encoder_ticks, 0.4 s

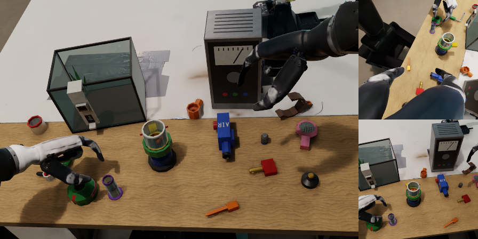R joints -81 -62 68 0 34 10 40, 430 -157 257, -36 60 -72, 87 49 -2, 53, tips -18 67 182, -20 141 190, -26 87 129, -44 91 126, -64 96 121. L joints -15 27 -3 -27 35 24 -61, 367 160 78, -15 -68 -71, 98 -21 0, 42, tips 10 92 158, 9 161 163, 19 114 109, 37 109 105, 54 114 103. Camera 12 -189 710, 60 23 -76, 19 -97 -14
1130,1338,2825,2050,2438,2162,2504,53,-18,67,182,-20,141,190,-26,87,129,-44,91,126,-64,96,121,1877,2352,2015,1737,2444,2322,1357,42,10,92,158,9,161,163,19,114,109,37,109,105,54,114,103

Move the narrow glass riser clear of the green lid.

1130,1338,2825,2050,2438,2162,2504,56,-18,68,182,-20,140,190,-26,87,129,-44,91,126,-64,96,121,1884,2342,2000,1731,2448,2318,1359,41,10,92,158,9,161,163,19,114,109,36,109,105,54,114,103
